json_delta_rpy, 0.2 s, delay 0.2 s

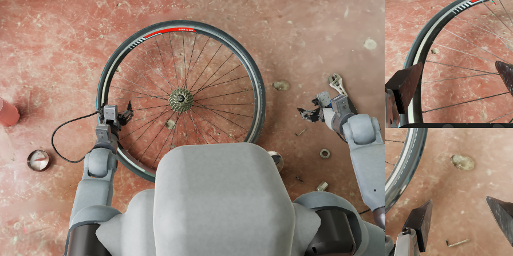R 443 -417 183, 57 23 -79, 39 -92 1, 62. L 498 275 199, 88 -9 -46, -11 -99 -1, 81. Camera -3 32 1432, 29 -2 -96, -6 -100 0

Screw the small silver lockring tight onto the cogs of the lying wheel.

{"right": {"position": {"x": -12.5, "y": -9.6, "z": -7.4}, "rotation": {"roll": -1.0, "pitch": 1.9, "yaw": 1.2}}, "left": {"position": {"x": -3.7, "y": 9.3, "z": -5.6}, "rotation": {"roll": 0.4, "pitch": 1.5, "yaw": 0.4}}}
